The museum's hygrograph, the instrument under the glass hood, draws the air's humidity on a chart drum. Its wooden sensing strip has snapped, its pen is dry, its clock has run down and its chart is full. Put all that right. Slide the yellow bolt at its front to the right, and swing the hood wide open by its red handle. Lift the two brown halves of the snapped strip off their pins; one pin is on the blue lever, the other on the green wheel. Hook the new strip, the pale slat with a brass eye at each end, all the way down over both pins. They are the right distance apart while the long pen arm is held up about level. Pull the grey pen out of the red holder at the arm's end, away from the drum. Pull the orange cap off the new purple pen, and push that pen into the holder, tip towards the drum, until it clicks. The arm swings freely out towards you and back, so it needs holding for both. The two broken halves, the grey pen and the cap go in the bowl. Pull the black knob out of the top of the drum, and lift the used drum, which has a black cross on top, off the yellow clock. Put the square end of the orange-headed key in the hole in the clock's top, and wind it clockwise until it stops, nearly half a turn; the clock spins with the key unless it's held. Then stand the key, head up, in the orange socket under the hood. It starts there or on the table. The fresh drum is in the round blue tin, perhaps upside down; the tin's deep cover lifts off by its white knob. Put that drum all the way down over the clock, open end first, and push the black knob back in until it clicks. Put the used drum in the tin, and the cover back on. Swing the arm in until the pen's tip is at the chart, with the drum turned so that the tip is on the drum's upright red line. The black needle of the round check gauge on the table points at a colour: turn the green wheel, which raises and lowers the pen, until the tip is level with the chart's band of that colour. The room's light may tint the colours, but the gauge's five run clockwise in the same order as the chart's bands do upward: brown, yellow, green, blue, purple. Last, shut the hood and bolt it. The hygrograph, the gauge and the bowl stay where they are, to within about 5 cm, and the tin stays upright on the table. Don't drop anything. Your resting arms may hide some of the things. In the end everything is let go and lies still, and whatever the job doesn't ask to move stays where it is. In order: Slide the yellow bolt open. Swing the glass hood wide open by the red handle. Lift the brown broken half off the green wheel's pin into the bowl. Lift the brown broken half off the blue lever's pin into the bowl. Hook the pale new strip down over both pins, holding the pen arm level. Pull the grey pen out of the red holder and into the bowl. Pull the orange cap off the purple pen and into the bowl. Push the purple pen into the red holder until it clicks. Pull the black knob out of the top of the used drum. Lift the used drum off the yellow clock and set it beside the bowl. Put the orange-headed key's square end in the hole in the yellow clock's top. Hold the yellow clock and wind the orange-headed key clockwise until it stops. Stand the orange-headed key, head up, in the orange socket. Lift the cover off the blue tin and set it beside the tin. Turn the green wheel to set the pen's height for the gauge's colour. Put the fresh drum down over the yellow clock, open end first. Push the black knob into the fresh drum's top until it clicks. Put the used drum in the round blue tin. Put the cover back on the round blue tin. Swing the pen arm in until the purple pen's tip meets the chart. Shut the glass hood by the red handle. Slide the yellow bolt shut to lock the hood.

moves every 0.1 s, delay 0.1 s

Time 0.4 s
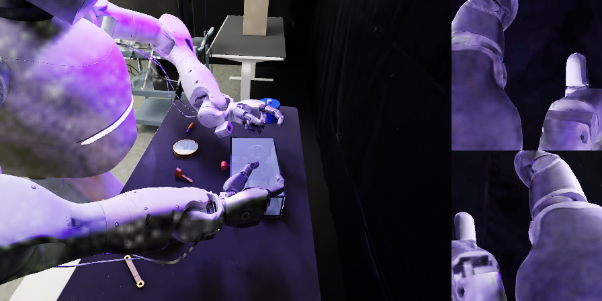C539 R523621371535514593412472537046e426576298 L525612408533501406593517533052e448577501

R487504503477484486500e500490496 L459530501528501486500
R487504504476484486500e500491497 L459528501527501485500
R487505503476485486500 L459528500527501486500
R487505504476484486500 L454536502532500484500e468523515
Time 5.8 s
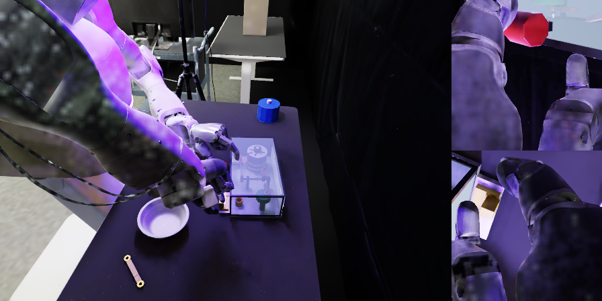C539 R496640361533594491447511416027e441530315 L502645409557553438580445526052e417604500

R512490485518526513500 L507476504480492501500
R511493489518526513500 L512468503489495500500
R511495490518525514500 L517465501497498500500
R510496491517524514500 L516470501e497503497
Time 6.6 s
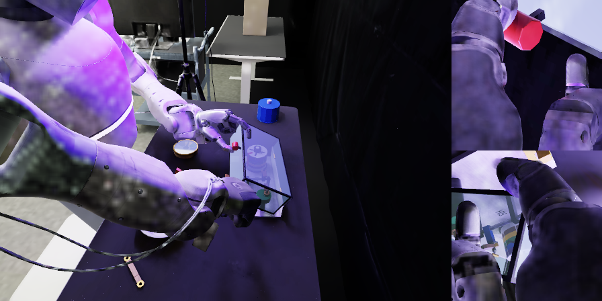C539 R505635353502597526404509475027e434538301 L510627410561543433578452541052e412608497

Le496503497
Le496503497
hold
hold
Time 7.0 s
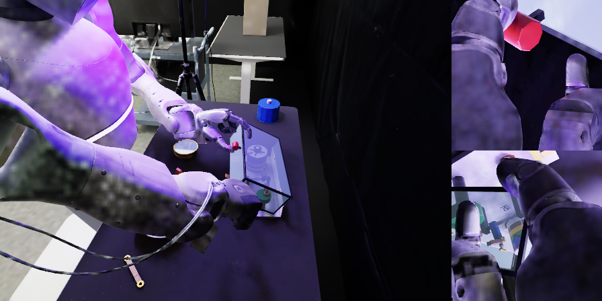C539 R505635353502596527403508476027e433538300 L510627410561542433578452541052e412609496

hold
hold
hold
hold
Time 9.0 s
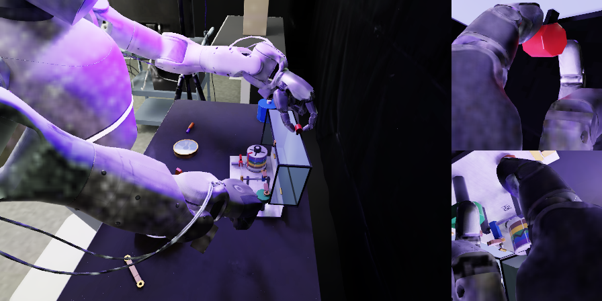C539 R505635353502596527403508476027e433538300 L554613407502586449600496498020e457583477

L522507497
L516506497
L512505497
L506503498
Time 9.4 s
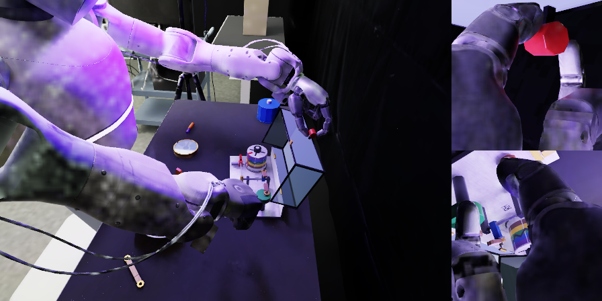C539 R505635353502596527403508476027e433538300 L562616406502586449600497499020e462578468

hold
hold
hold
R510500514503506501500 L500500500500500500507
R520500527505513502500 L500500500500500500507
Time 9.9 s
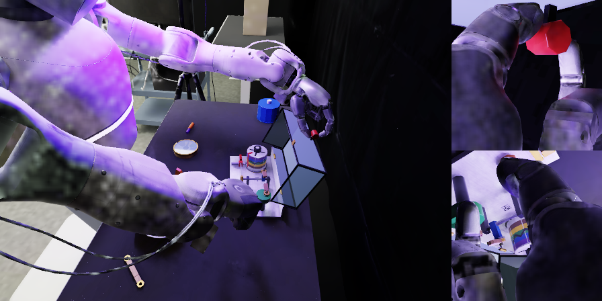C539 R507635356503596529402509480027e435540302 L563616406502586449600496498022e463577467

R528502541506519503500 L500490506
R534502551508524504500 L500481511
R532507550508522504500 L482483510
R529511545507519503500 L462488504
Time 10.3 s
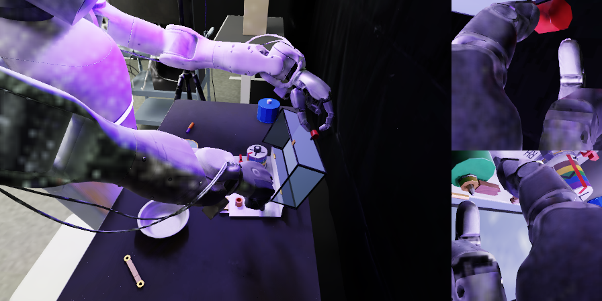C539 R521636375509592537401504514027e443546312 L559610408502586448600496498024e461578472

R519514531505513502500 L457492505
R510516518503507501500 L458491504
R504509507501504501500 L462500524501499500500
R500502502 L465508545502499499500e469500552
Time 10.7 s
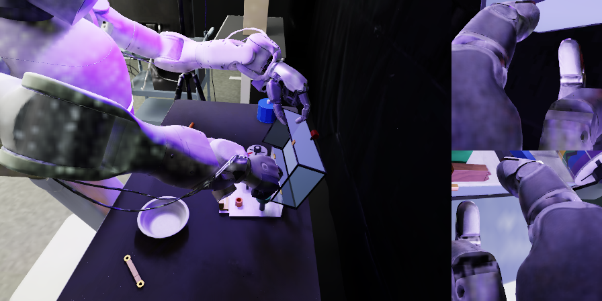C539 R526642384512591541404500527027e449553320 L541606412503586449600496498024e450585489

L467520551503499499500e465494553
L468528549503499499500
L467531547503499499500
L468531547503499499500
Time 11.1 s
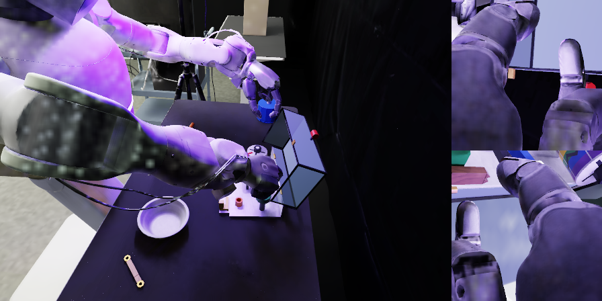C539 R526641384512591541404500527027e449553320 L526617433505588452600493499024e434583508

L468531546503500500500
L467531546503500500500
L470529542503499499500
L473526538
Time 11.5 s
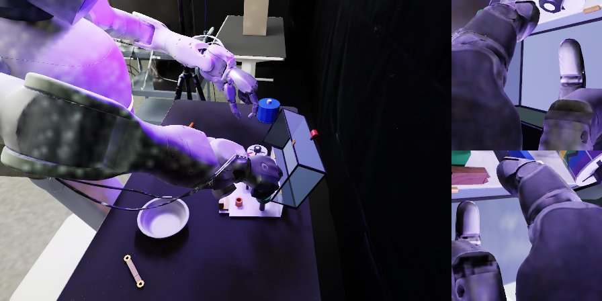C539 R526641384512591541404500528027e449553320 L513630452507589456600492499024e420576521

L481519528501500500500
L487513519
L493506509e498489504
L498501502
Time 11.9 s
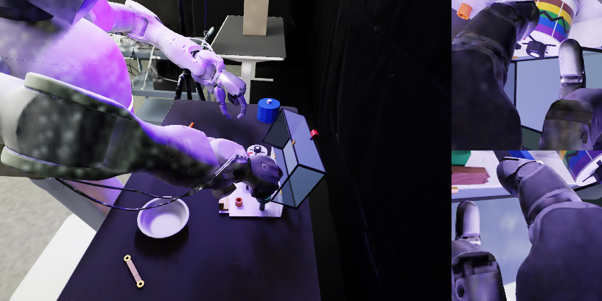C539 R526641384512591541404500528027e449553320 L506636460507590456600492499024e415570525

hold
hold
hold
R506507504505500498500
R512513508509500496500
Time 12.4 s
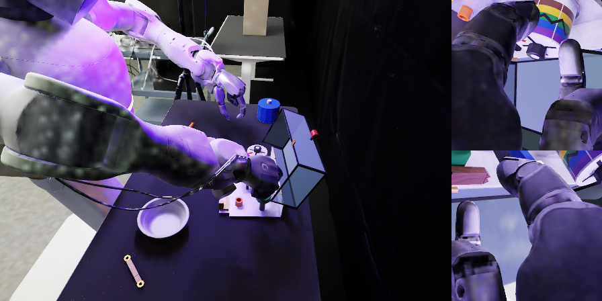C539 R528642385513589543404501528027e449555321 L506636460507590456600492499024e415569525

R506514505506500498500
R501512502
R500507501
R500502501
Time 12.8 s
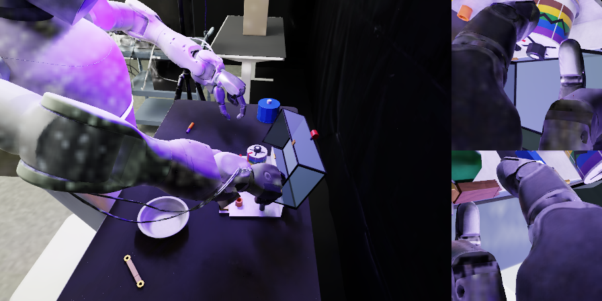C539 R529647386515587548404501528027e449561322 L506636460507590456600492499024e415569525

hold
hold
hold
R499500500500499500473
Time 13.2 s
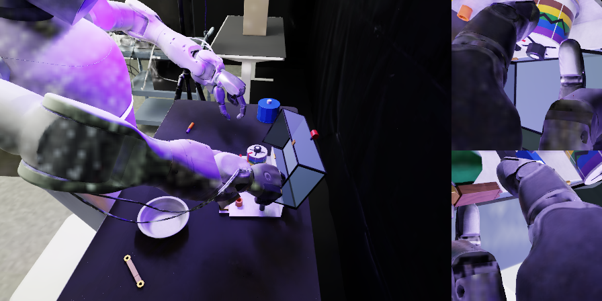C539 R530647386515586548404501528027e449561323 L506636460507590456600492499024e415569525

R500500500500499500473
R500500499499500500493
R500500500499500500493
R500500500500500500493
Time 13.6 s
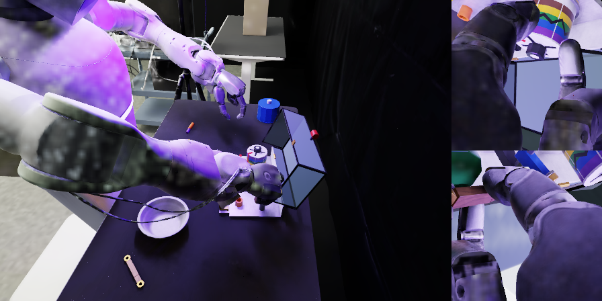C539 R530647386515587548404501527010e449561322 L506636460507590456600492499024e415569525

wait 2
R500493500
R500486500
R501483499
R500483499
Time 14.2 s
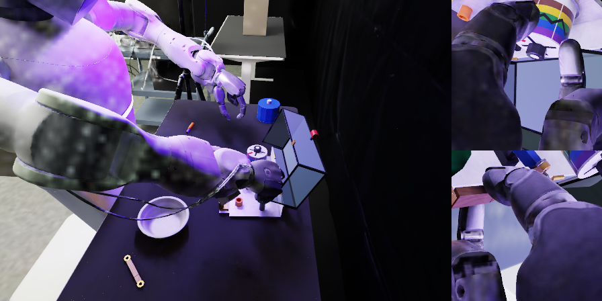C539 R529642386514587548404501527010e448557320 L506636460507590456600492499024e415569525

R478491494496490498493
R456500488491479497493
R444503483488473496493
R438503482487470495493
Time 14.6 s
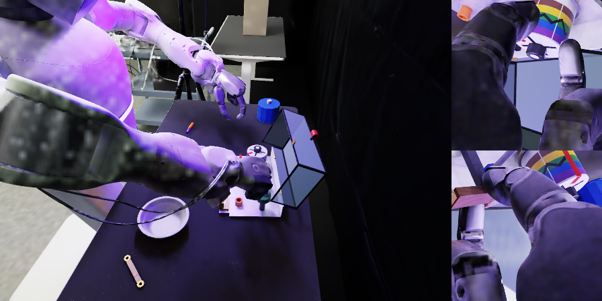C539 R513641382506592540400507499010e445549314 L506636460507590456600492499024e415569525

R437503482487470495493
R436502482487470496493
R436502482488470496493
R437503482488469495493
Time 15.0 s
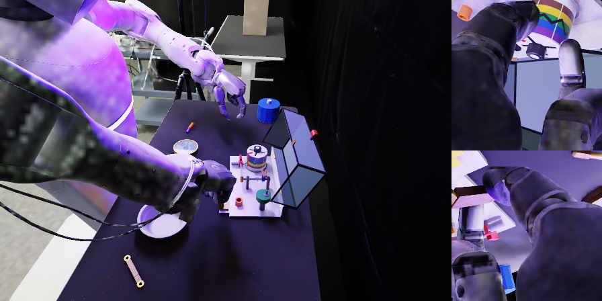C539 R484643374498598521413509452010e439537307 L506636460507590456600492499024e415569525

R436504483487469495493
R436504483487470495493
R453518487491478497493
R470533492494486498493
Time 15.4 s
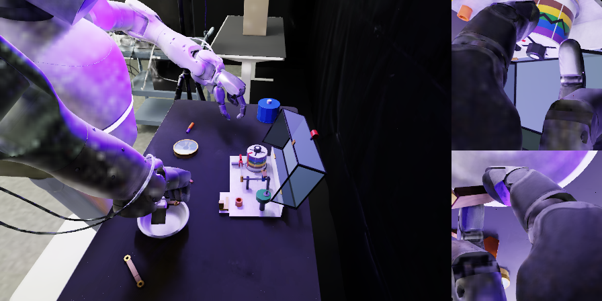C539 R459647367500600503442502419010e437531307 L506636460507590456600492499024e415569525

R484532497497493499493
R496526500
R500514500
R500503500
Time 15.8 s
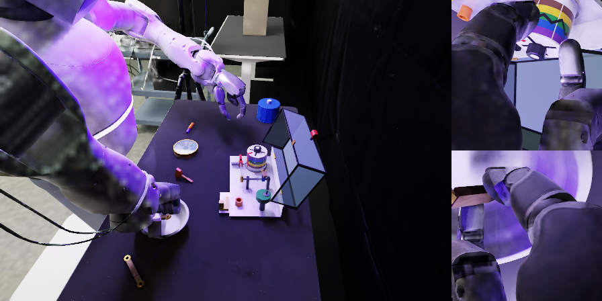C539 R455658366500600500447500415010e441537310 L506636460507590456600492499024e415569525

hold
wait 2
R500500501500500500520
R500500501500500500520
R500500500500500500513
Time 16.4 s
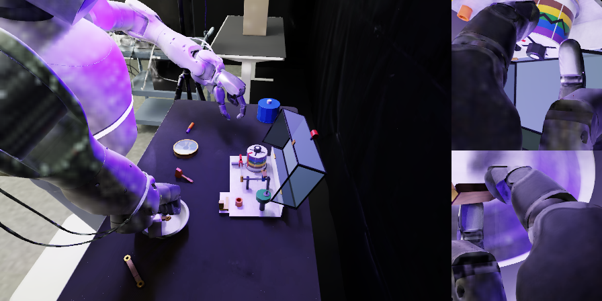C539 R455658366500600500447501415024e441538310 L506636460507590456600492499024e415569525

hold
hold
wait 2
R500490500
R500481500
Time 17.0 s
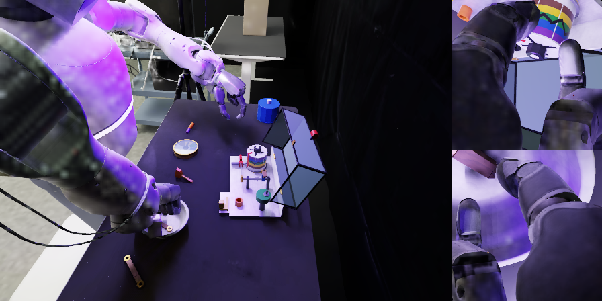C539 R455656366500600500447501415025e440535310 L506636460507590456600492499024e415569525

R500472500
R500466500
R527476510502510501500
R553487521504520502500
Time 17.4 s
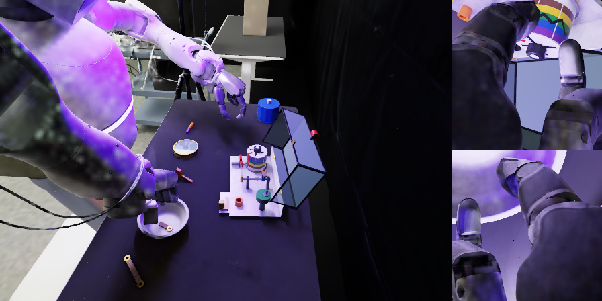C539 R460645368500600502441501420025e437529309 L506636460507590456600492499024e415569525

R559490525505522503500
R560491526506523503500
R560491526506523503500
R560490526506523503500
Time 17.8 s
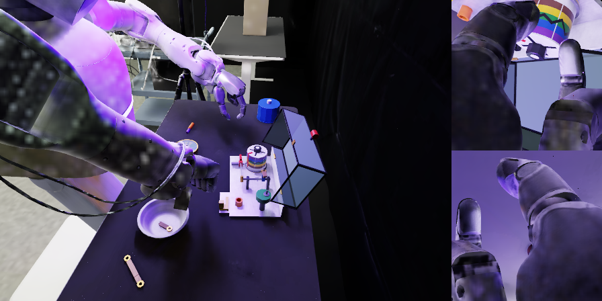C539 R487640379497599511416504446025e442534314 L506636460507590456600492499024e415569525

R560490526506523503500
R559491526505523503500
R556495525505522503500
R554498524505521503500
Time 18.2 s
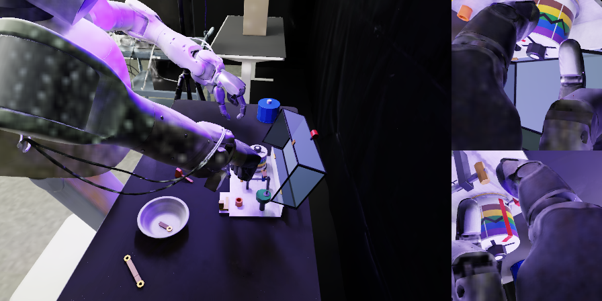C539 R513636390498598520402503479025e449542323 L506636460507590456600492499024e415569525

R547506521504518502500
R540512520504516502500
R520518511502509501500
R503521504
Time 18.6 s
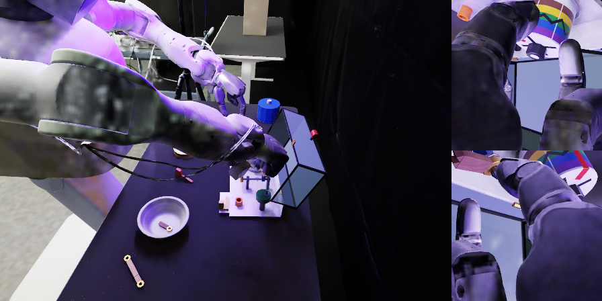C539 R529641398501597526400501502025e453552333 L506636460507590456600492499024e415569525

R500517500
R499512501
R500505500
hold
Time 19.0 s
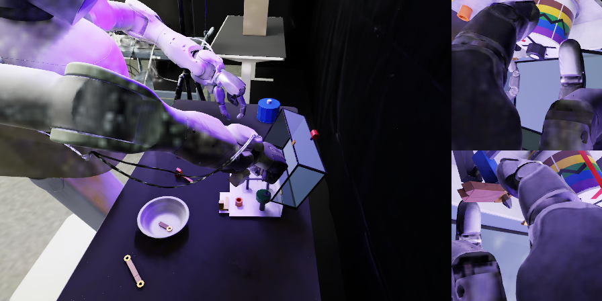C539 R529646398501597525400501502025e454556336 L506636460507590456600492499024e415569525

hold
hold
R500500500500499500474 L501514486495493500494
R500500500500499500474 L501527472489487501494
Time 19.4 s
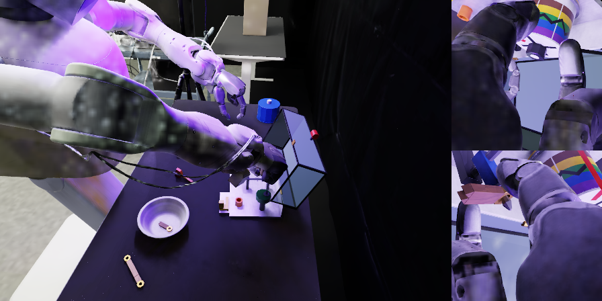C539 R529646398501597526400501501008e454556336 L507638458509588454600492504023e415573523

R500500500500500500494 L500537462485483502500
R500500500500500500494 L501542457483480501500
R500494502500500500494 L500532464486485501500
R500487504 L500521476490490501500
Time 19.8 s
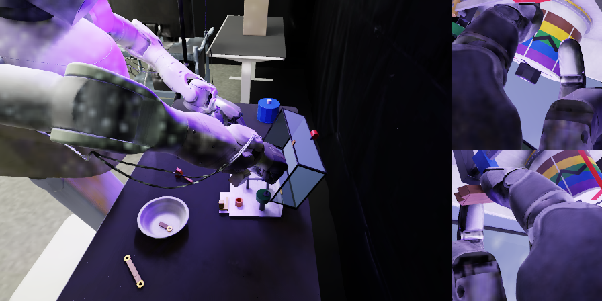C539 R529645398502597525400501502008e454555336 L508653442521577440595497530021e416587516

R500484505 L501510489495495501500
R500483505 L499503497
R483491494499495500494
R465500483497490499494e491486471
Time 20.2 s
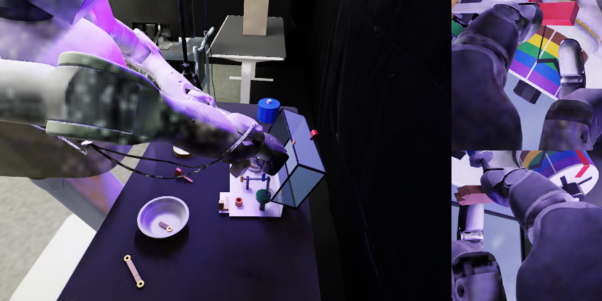C539 R526639398500597525400501498008e453550332 L508656439523574437594500534021e416592513

R455503476495486498494e487483466
R449503473495484498494
R448502472495484498494
R448502473495484498494
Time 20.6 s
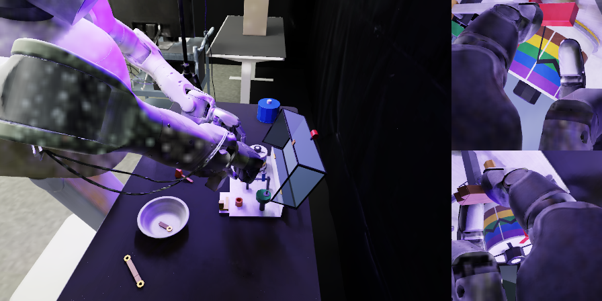C539 R504641387498599516403503474008e447542319 L508656439523574437594500534021e416592513

R447503474495484498494
R447503473495485498494
R447503473495484498494
R447503474495484498494
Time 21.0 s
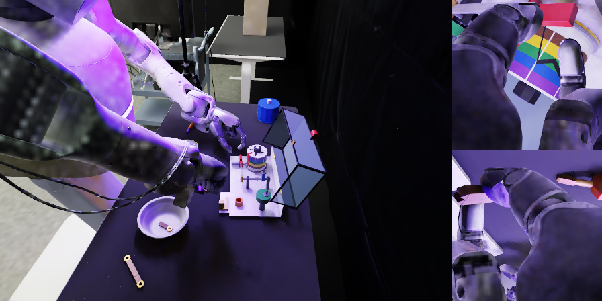C539 R480643375498600508413502451008e440534309 L508656439523574437594500534021e416592513

R448505475495485498494
R450507475495485498494
R466521483497490499494
R483534491499495499494
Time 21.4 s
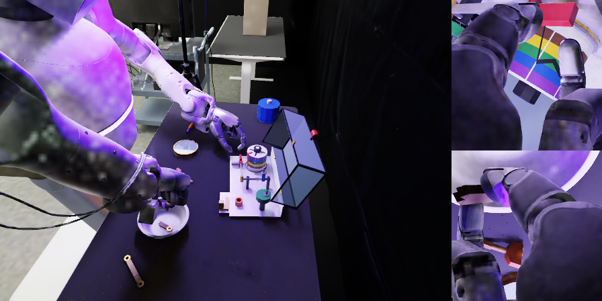C539 R460648365500600501425501434008e435532305 L508656439523574437594500534020e416592513

R491530496
R497522499
R500511501
R500503501
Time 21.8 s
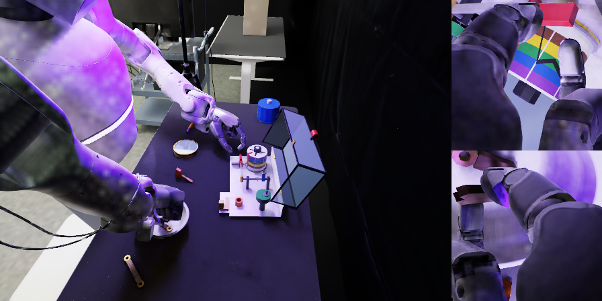C539 R458658364500600500427500432008e438539306 L508656439523574437594500534020e416592513

hold
hold
hold
R500500500500500500520 L511504490
R500500500500500500520 L521508480
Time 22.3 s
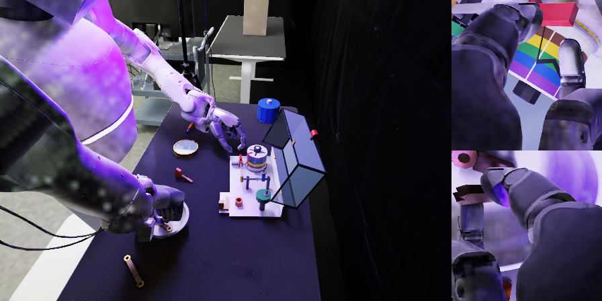C539 R458658364500600500427501432011e438538306 L510657438524574437594499535020e416594511

R500490500500500500513 L513511485
R500481500 L503514496
R501473499 L500508499
R500466499
